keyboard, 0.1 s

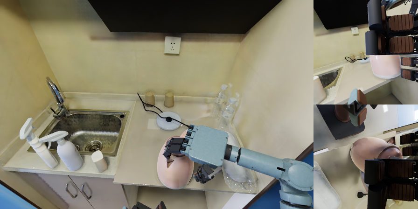R 102 469 265, 5 100 7, 63 2 -78, 94, tips -76 -59 118, -100 -163 117, -79 -180 112, -14 -81 61, 6 -92 53. L -59 574 167, -16 17 97, 98 -8 17, 93, tips -76 63 115, -96 168 113, -72 181 110, -12 82 60, 8 92 53. Base. Camera 686, 0 63 78, 100 0 0

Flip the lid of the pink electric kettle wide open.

R> d1 r4 w2 x1 L> z3
